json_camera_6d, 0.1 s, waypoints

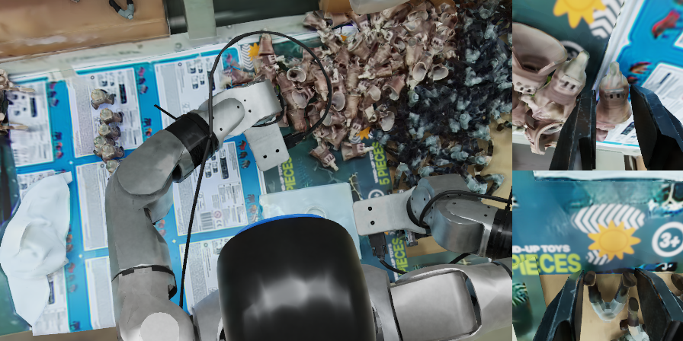R 213 76 999, -11 24 96, -14 -96 23, 35. L -18 -91 1037, -10 -2 99, -90 42 -8, 22. Camera 1004, 0 -22 -97
{"right": {"position": [0.213, 0.076, 0.999], "rotation": [-0.985, 0.109, -0.135, -0.138, -0.964, 0.227], "gripper": 0.035}, "left": {"position": [-0.018, -0.091, 1.037], "rotation": [0.416, 0.907, 0.066, -0.904, 0.420, -0.083], "gripper": 0.022}}

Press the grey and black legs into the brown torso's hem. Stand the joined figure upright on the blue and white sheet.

{"right": {"position": [0.205, 0.074, 0.985], "rotation": [-0.983, 0.113, -0.142, -0.144, -0.963, 0.230], "gripper": 0.000}, "left": {"position": [-0.014, -0.079, 1.034], "rotation": [0.398, 0.916, 0.054, -0.911, 0.401, -0.099], "gripper": 0.000}}
